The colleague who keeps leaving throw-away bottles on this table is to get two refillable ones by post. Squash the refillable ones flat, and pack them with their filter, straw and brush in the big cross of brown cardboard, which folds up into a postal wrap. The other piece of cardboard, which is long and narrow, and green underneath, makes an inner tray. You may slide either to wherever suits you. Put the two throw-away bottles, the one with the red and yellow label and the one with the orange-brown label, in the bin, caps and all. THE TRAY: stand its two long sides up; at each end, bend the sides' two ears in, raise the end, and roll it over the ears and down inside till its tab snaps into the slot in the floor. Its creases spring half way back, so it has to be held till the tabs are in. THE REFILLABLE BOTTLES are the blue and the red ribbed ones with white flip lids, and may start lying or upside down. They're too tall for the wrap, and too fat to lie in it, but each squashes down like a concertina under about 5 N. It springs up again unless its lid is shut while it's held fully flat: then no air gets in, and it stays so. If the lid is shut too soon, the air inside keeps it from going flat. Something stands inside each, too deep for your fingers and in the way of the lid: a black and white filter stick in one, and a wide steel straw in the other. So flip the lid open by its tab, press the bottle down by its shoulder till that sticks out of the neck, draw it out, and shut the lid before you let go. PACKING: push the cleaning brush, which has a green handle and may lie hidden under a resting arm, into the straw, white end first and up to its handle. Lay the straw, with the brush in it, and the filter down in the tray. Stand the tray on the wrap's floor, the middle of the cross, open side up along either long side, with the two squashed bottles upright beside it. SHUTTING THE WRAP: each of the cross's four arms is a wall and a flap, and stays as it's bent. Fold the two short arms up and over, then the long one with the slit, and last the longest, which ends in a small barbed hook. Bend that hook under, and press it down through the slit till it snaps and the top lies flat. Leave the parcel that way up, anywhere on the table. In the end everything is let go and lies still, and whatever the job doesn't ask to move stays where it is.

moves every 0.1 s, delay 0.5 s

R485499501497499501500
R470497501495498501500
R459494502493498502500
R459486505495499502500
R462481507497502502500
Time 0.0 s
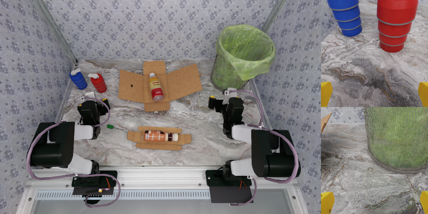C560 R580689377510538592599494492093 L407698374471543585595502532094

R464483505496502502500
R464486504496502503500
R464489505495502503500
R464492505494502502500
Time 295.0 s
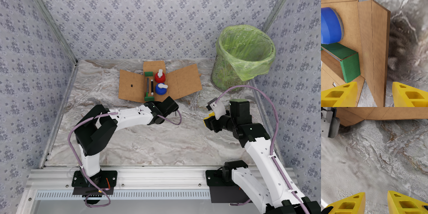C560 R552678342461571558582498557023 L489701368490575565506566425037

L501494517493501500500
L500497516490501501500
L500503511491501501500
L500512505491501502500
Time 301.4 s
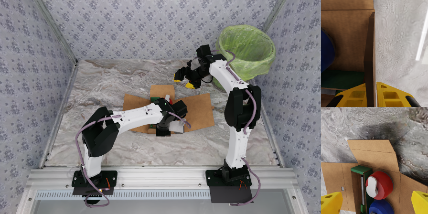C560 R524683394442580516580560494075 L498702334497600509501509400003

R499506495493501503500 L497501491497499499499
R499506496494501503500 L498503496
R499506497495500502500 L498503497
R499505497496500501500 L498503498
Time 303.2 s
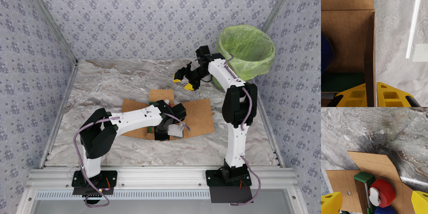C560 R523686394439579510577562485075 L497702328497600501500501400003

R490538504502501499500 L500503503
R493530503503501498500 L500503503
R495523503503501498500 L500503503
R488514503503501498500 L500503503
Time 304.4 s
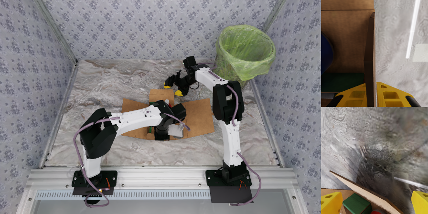C560 R509705396437578508576563484075 L497702328497600501500501400003

R489462492505501499500 L501503503
R486455484506500499500 L501502503
R484448476506499500500 L501502502
R484448470506499501500 L502502502
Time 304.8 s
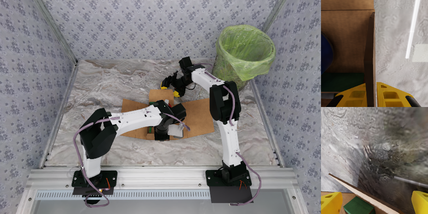C560 R507705397438578508577562483075 L497702327497600501501501400003

R485453467505499502500 L502502502
R488461469504499502500 L502502503
R489465471505499503500 L502502502501503499499
R490471471505499503495 L502502502501504499499
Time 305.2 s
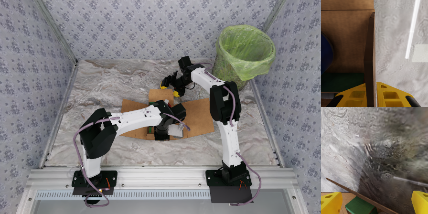C560 R506701394441580509578560482075 L497702327497600500503500400003

R492479470504499503495 L502502502501504499499
R494484471504499502492 L502502503501503499499
R494487469503499502495 L503502504501503500499
R496493470502498502478 L503502504502503500499
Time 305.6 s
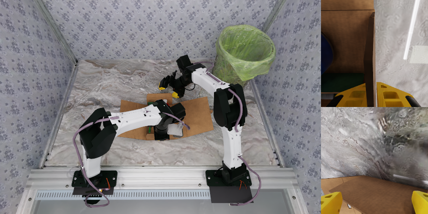C560 R505693386441581509579559483075 L497702328497600500505500400003

R498497472500498502480 L503502505502502500499
R500502474499498502470 L503502507503502500499
R501505476498497502480 L503502507503502500499
R504511478498497502472 L504502508503502500499
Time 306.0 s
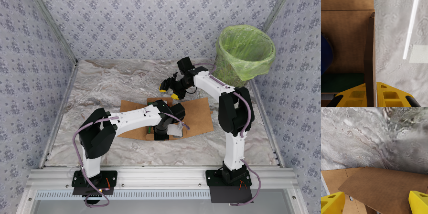C560 R505691382441580513578560485067 L496702327497600498504498400003

R506515482499497503482 L503502507503502500499
R506517485500498502491 L503502507503502500516
R505515488501498502500 L503502506503502500516
R505510489 L502501506503501500528
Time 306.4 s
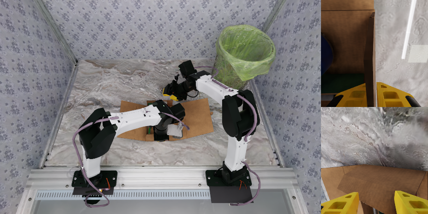C560 R507693378442580514578560484028 L496702326497600497503497400003

R505510490 L500499504502499501517
R505509490501499497500 L499497503502498501509
R505509490501499496500 L499497502
R506509490501499496500 L499497502
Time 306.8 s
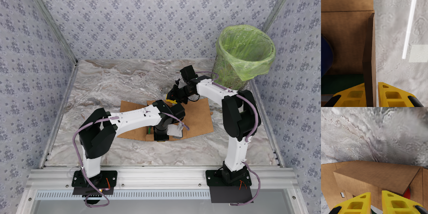C560 R508696376438578512576563484010 L497703327498600498500498400017

R506509490501499496500 L500497501
R505509490501499496500 L500488502
R505509491500499496500 L500479504
R505509492499499496500 L498472504499500500500
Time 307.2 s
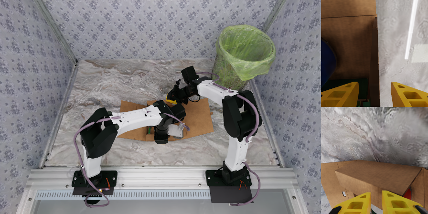C560 R508697376437577512575564484010 L497703328498600499500499400034

R504508492498499496500 L494470502
R504508492498500496500 L490480498497501504500
R504508493498500496500 L488488496497501504500
R504508493497500496500 L488495503497501504500
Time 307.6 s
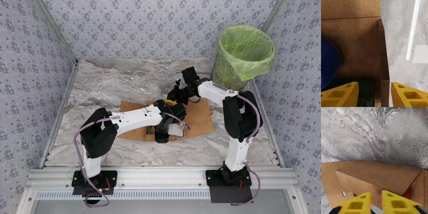C560 R508697375436576514575565486010 L498701329499600501500501400034

R504508493497500496500 L489497510497501503500
R504508493497500496500 L491497517498501503500
R504508493497500496500 L494498522
R504507493497500496500 L496498521
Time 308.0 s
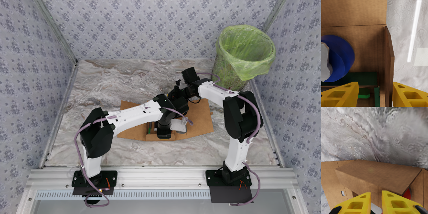C560 R508697375436576514575565487010 L501694331501600502500502400035

R504507493497500496500 L496498517
R504508493497500496500 L496498513
R504507493497500496500 L498501514503500499500
R504507493497500497500 L498503517503500499500
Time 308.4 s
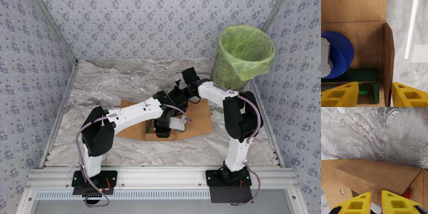C560 R508697375436576514575565488010 L499693332497600497500497400035

R504507493497501497500 L498507517
R504507493497501496500 L498510517503500500500
R504507493497501497500 L498512515503500500500
R504507493497501497500 L498514512503500500500
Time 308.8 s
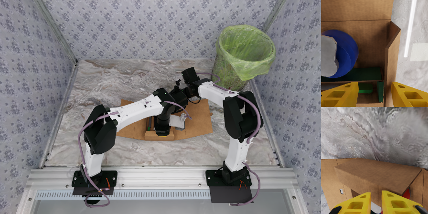C560 R508697375436576514575565488010 L499693334497600497500497400035

R504507493497501497500 L498516510503500500500
R504507494496501497500 L498518508503500500500
R504507494496501497500 L498519507
R504507494496501497500 L497516506
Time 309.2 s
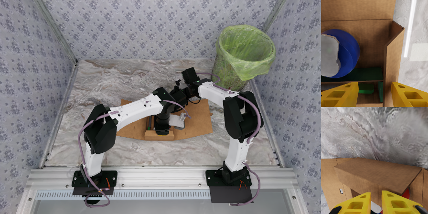C560 R508697375436576514575565488010 L498694335498600496500496400035

R504507494496501497500 L497513505
R504507494497501497500 L497512504
R504507494496501497500 L497511504
R504507494496501497500 L497511504
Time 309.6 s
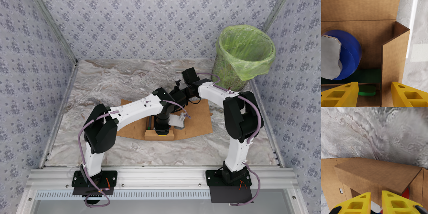C560 R508697375436576514575565488010 L498695335498600498500498400035

R504507494496501497500 L497509503
R504507495496501497500 L497506503
R504507494496501497500 L497504502
R504507494496501497500 L498502500
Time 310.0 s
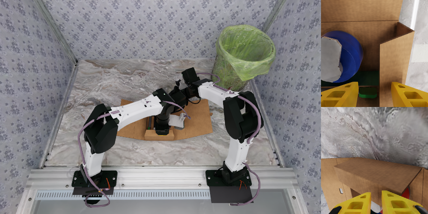C560 R508697375436576514575565488010 L498696336498600498500498400035

R504507494496501497500 L499500496
R504507494496501497500 L499500495
R504507495496501497500 L499500495
R504507495496501497500 L499500495
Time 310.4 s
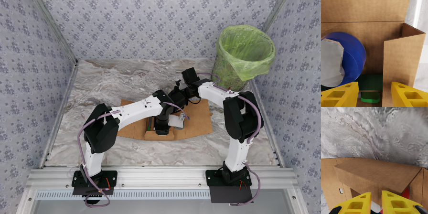C560 R508697375436576514575565488010 L498699338499600501500501400035

R504507494496501497500 L499500495
R504507494496501497500 L499500496
R504507495496501497500 L498500497
R504507495496501497500 L498500497
R504507495496501497500 L498500497
R504507495496501497500 L498500497
R504507495496501497500 L498500497
R504507495496501497500 L498500498
R504507495496501497500 L498500498
R504507494496501497500 L498500498
R504507494496501497500 L499499498
R504507494496501497500 L499498498
R504507495496501497500 L499498498
R504507495496501497500 L500498499
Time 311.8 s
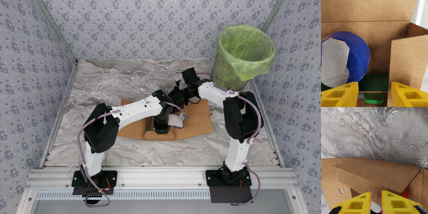C560 R508697375436576514575565488010 L498699338499600501500501400035

R504507495496501497500 L501498500
R504507494496501497500 L502498501
R504507494496501497500 L503498501
R504507495496501497500 L495479504500500496500
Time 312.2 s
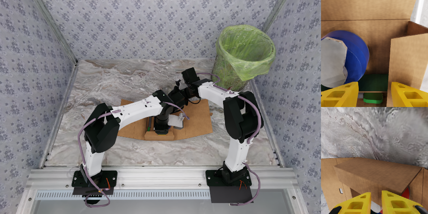C560 R508697375436576514575565488010 L497699338497600500500500400035

R504507495496501497500 L488461507500500493500
R504507494496501497500 L477457511500501487505
R504507495496501497500 L470455517503500481505
R504507494496501497500 L466457517504501478500
R504507495496501497500 L478468512505503481500
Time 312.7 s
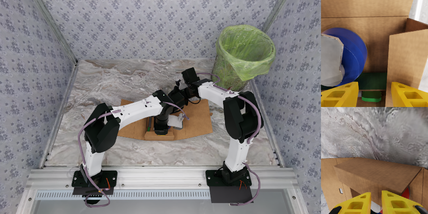C560 R508697375436576514575565488010 L497699337496600499500499400035

R504507494496501497500 L482478512505504481505
R504507494496501497500 L480484513505504481505
R504507495496501497500 L474484515506504479500
R504507494496501497500 L482480518508503480500
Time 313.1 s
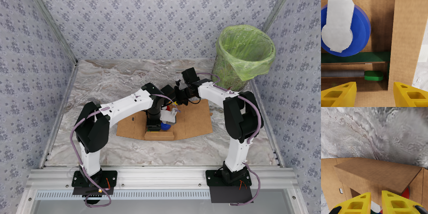C560 R508697375436576514575565488010 L485690340504600494502494400040

R504507494496501497500 L482480519510504480500
R504507495496501497500 L481484518509504480500
R504507494496501497500 L474487517508504479500
R504507494496501497500 L480486517509503482500
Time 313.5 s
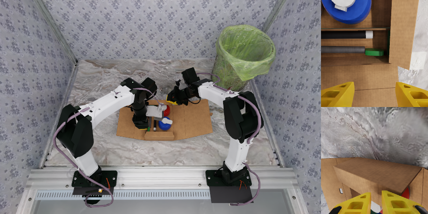C560 R508697375436576514575565488010 L474689342514598489502489401044

R504507494496501497500 L480486516510503481507
R504507495496501497500 L478487514510504480507
R504507494496501497500 L471488514510503479500
R504507494496501497500 L477488513510502483500
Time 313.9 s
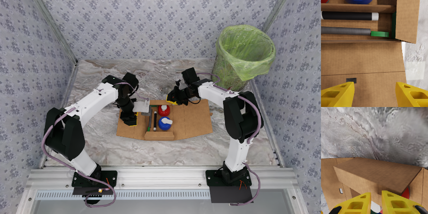C560 R508697375436576514575565488010 L463687345528595488502487401044

R504507495496501497500 L479493510509503482505
R504507495496501497500 L481498506508503481505
R504507495496501497500 L480502505506502480500
R504507495496501497500 L485504505504501484500
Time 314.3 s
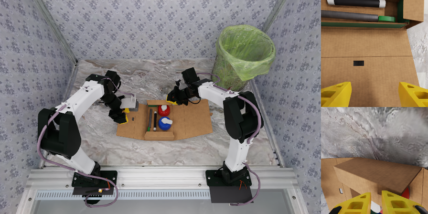C560 R508697375436576514575565488010 L452687350542590490502488401051

R504507495496501497500 L494507504504503486500
R504507495496501497500 L500508502504503487500
R504507494496501497500 L500510502504502487500
R504507494496501497500 L498510503504501489500
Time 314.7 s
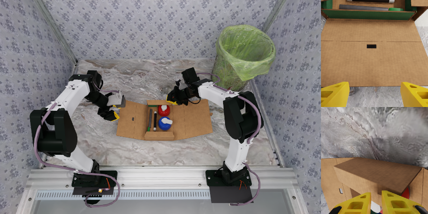C560 R508697375436576514575565488010 L442687354555583496503493400055

R504507495496501497500 L498508505505500490500
R504507494496501497500 L499506506505500491500
R504507495496501497500 L499505507505500492500
R504507495496501497500 L498505507505500493500
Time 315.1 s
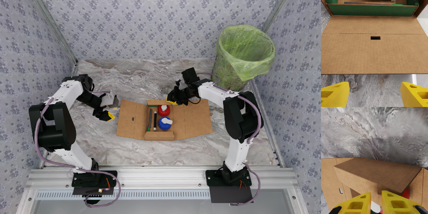C560 R508697375436576514575565488010 L440691354563577495500493400055

R504507495496501497500 L498505507506500493500
R504507494496501497500 L499503507506499494500
R504507494496501497500 L500501506506499495500
R504507495496501497500 L502499506505499496500
